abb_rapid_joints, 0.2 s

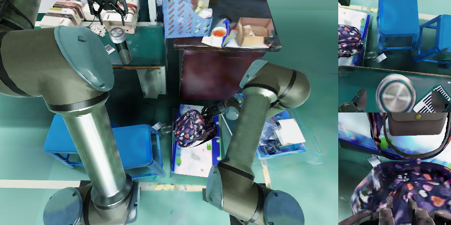R joints 67 -9 91 -145 -53 -135, 534 -212 400, -12 69 -71, -98 -22 -4, 24. L joints -83 -128 -50 -102 92 2, 715 267 1035, -18 3 -98, -9 99 4, 88. Camera 71 7 1531, 40 1 -91, 1 -100 -1
T_ROB_R: MoveAbsJ [67.2,-9.2,91.5,-144.7,-53.3,-135.0], vmax, fine, tool0;
T_ROB_R: g_MoveTo 23.8;
T_ROB_L: MoveAbsJ [-82.8,-127.9,-49.6,-102.5,92.3,1.6], vmax, fine, tool0;
T_ROB_L: g_MoveTo 87.6;

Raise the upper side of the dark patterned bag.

T_ROB_R: MoveAbsJ [73.3,-13.5,96.4,-147.8,-53.9,-129.4], vmax, fine, tool0;
T_ROB_R: g_MoveTo 24.1;
